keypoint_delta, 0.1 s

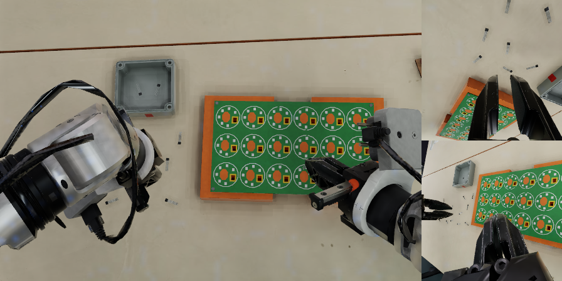R 64 583 128, -56 62 55, 83 41 38, 1. L -129 636 137, 7 100 5, -48 -1 88, 14. Camera 690, -8 96 26, 100 8 0

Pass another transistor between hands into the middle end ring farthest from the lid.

R507510483540504533536496526 L498524508485501492485500482
